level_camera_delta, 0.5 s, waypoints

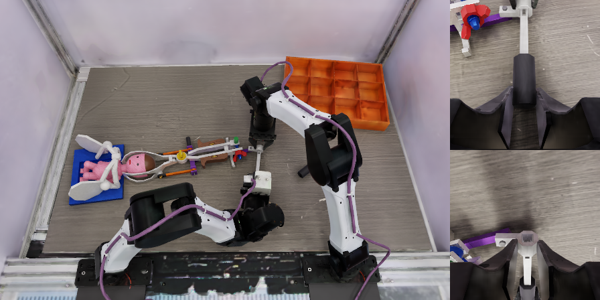R 96 927 543, 2 98 17, 99 0 -13, 23. L 78 937 405, 13 26 96, 99 0 -13, 24. Camera 962, -1 87 49, 100 2 0

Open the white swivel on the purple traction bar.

R500500500500500500497 L501500517500500501496
